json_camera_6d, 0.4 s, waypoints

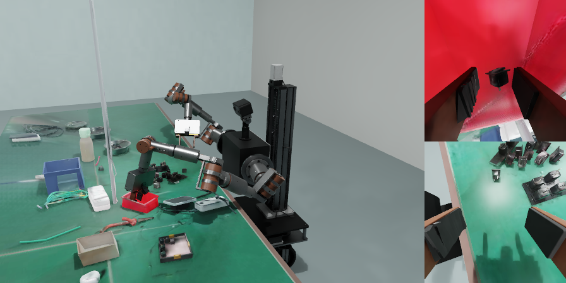R -146 19 2153, -2 96 -27, -100 -2 0, 72. L -350 262 1712, -27 92 28, -49 12 -87, 38. Base. Camera 864, 0 -94 -34
{"right": {"position": [-0.146, 0.019, 2.153], "rotation": [0.005, -0.274, -0.962, -1.000, -0.018, 0.000], "gripper": 0.072}, "left": {"position": [-0.350, 0.262, 1.712], "rotation": [0.832, 0.370, -0.413, -0.485, 0.124, -0.865], "gripper": 0.038}, "base": [0.000, 0.000, 0.000]}

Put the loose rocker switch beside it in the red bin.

{"right": {"position": [-0.146, 0.019, 2.153], "rotation": [0.005, -0.274, -0.962, -1.000, -0.017, 0.000], "gripper": 0.072}, "left": {"position": [-0.344, 0.214, 1.696], "rotation": [0.834, 0.374, -0.406, -0.477, 0.118, -0.871], "gripper": 0.038}, "base": [0.000, 0.000, -0.001]}
